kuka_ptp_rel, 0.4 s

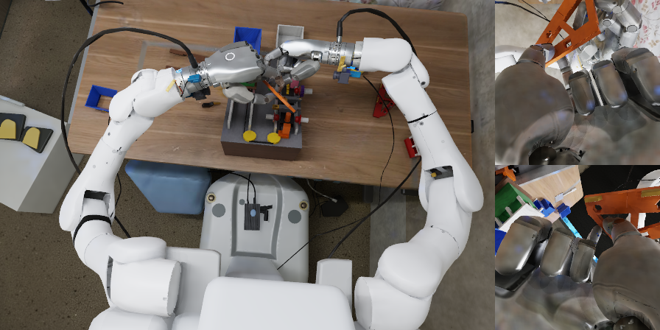R joints -13 -46 -40 -96 31 4 57, 458 23 348, -63 60 -50, -76 -61 23, 6, tips -55 -153 232, -53 -165 231, -29 -143 139, -8 -144 134, 11 -149 126. L joints 43 48 9 -122 2 -27 -31, 408 0 393, -2 -68 -73, 72 -52 46, 4, tips -57 160 216, -58 172 217, -33 153 124, -12 156 120, 8 161 112. Camera 107 43 1037, 20 2 -98, 8 -100 0

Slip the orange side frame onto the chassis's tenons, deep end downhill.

R: PTP_REL {A1 0.66, A2 0.09, A3 0.21, A4 1.10, A5 0.40, A6 0.20, A7 1.02}
R: GRIP(19.3)
R: SET_thumb({thumb_x -2.8, thumb_y 4.4, thumb_z 2.1})
R: SET_index({index_x -2.1, index_y -5.9, index_z 2.5})
L: GRIP(0.0)
